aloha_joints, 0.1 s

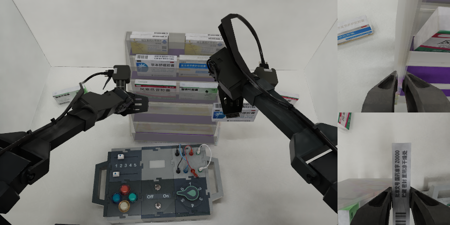R joints 26 18 -4 -19 85 121, 395 -168 239, 0 -34 -94, -100 1 -1, 20. L joints -22 13 24 20 26 -37, 440 154 150, 48 -2 -88, -2 -100 2, 4. Camera 14 7 862, 49 2 -87, 3 -100 0
[-0.386, 0.223, 0.419, 0.344, 0.461, -0.652, 0.06, 0.450, 0.310, -0.063, -0.332, 1.486, 2.118, 0.30]

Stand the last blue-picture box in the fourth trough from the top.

[-0.387, 0.226, 0.417, 0.335, 0.471, -0.642, 0.00, 0.537, 0.351, -0.139, -0.334, 1.473, 2.193, 0.22]
